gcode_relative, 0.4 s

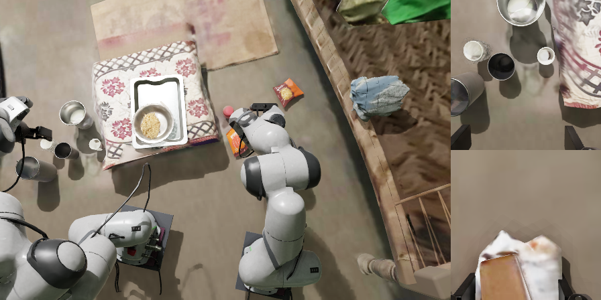R 575 -131 13, 22 17 -96, 25 -96 -11, 72. L 239 623 410, 0 -1 -100, 31 -95 0, 88. Camera 126 -71 1461, 20 4 -98, 21 -98 0

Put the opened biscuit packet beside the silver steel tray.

T1 G91 G1 X-0.3 Y-0.2 Z46.2 A0.1 B0.2 C0.0 S72.0
T2 G91 G1 X0.0 Y0.0 Z0.0 A0.0 B0.0 C0.0 S88.4
